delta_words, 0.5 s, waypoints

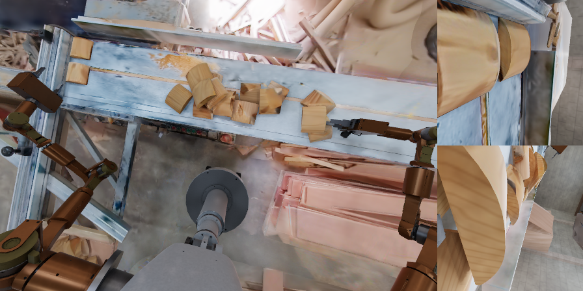R 429 682 111, -94 23 25, -26 -96 -8, 70. L -863 645 337, -5 47 88, 9 -88 47, 82. Base. Head 12 46. Camera 762, -8 100 2, 100 8 0

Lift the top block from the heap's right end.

R left 22 down 4 away 6 cw 1 tipright 1 close 1 L left 1 near 1 tipaway 0 close 1 B500500501 E500500
